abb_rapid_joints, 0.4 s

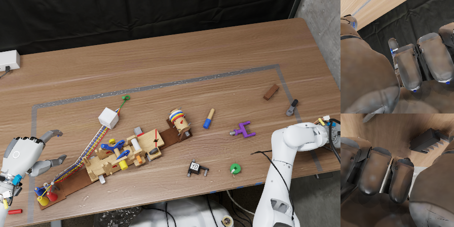R joints -40 7 30 -89 -79 -64 9, 433 -623 22, 30 -18 -94, 50 87 -1, 69, tips -72 -123 234, -70 -207 234, -30 -145 134, -9 -147 131, 10 -153 122. L joints 79 47 -28 -93 37 -50 3, 469 341 225, 45 -43 -78, 86 -3 51, 57, tips -68 135 226, -67 204 227, -30 153 127, -9 155 123, 10 161 115. Camera 47 80 1131, 46 -9 -88, -19 -98 0
T_ROB_R: MoveAbsJ [-40.3,7.2,30.1,-88.6,-79.0,-63.6,9.3], vmax, fine, tool0;
T_ROB_R: g_MoveTo 69.0;
T_ROB_R: Set_thumb [-71.6,-123.0,234.0];
T_ROB_R: Set_index [-69.5,-207.3,234.3];
T_ROB_R: Set_middle [-30.0,-144.6,134.2];
T_ROB_R: Set_ring [-8.9,-146.8,130.5];
T_ROB_R: Set_little [10.0,-153.5,122.4];
T_ROB_L: MoveAbsJ [79.0,46.7,-27.7,-93.5,36.8,-50.3,3.1], vmax, fine, tool0;
T_ROB_L: g_MoveTo 56.8;
T_ROB_L: Set_thumb [-67.6,135.2,225.5];
T_ROB_L: Set_index [-66.7,203.6,226.6];
T_ROB_L: Set_middle [-29.8,152.9,127.1];
T_ROB_L: Set_ring [-9.0,154.8,123.3];
T_ROB_L: Set_little [10.4,160.5,115.1];

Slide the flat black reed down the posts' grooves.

T_ROB_R: MoveAbsJ [-39.3,8.1,31.9,-86.7,-77.9,-61.9,6.7], vmax, fine, tool0;
T_ROB_R: g_MoveTo 59.2;
T_ROB_R: Set_thumb [-70.4,-125.8,234.2];
T_ROB_R: Set_index [-68.1,-204.0,234.6];
T_ROB_R: Set_middle [-29.9,-144.5,134.2];
T_ROB_R: Set_ring [-9.0,-146.8,130.5];
T_ROB_L: g_MoveTo 59.5;
T_ROB_L: Set_thumb [-67.6,135.3,225.5];
T_ROB_L: Set_index [-66.5,203.1,226.6];
T_ROB_L: Set_ring [-9.0,154.7,123.5];
